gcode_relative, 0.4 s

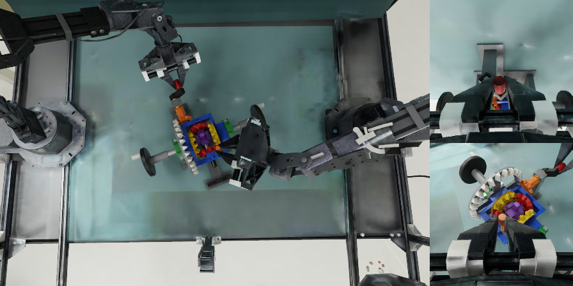R -77 -39 193, 23 75 -62, 95 -30 -1, 10. L 122 80 111, -40 -14 -90, 36 -93 -1, 13. Camera -161 -10 797, 16 -2 -99, -2 -100 2

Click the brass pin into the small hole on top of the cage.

T1 G91 G1 X-2.2 Y7.5 Z-7.9 A1.8 B2.6 C-4.0 S0.0
T2 G91 G1 X0.0 Y0.0 Z0.0 A0.0 B0.0 C0.0 S9.1
